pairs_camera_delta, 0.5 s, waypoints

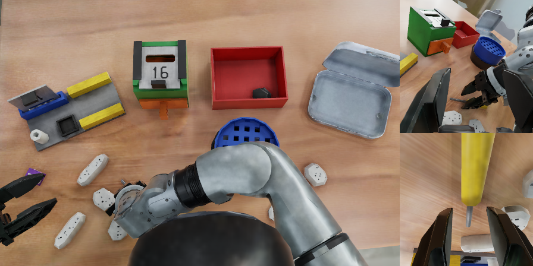R -135 117 667, -24 -1 97, -74 65 -18, 31. L -234 87 508, 81 -51 30, 58 59 -57, 50. Camera 689, 0 -25 -97

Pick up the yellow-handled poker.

R: position x=+1 y=+1 z=+10 rotation rx=-0.1 ry=+0.0 rz=+0.2 grip=-31 | L: position x=+0 y=+0 z=+0 grip=-1
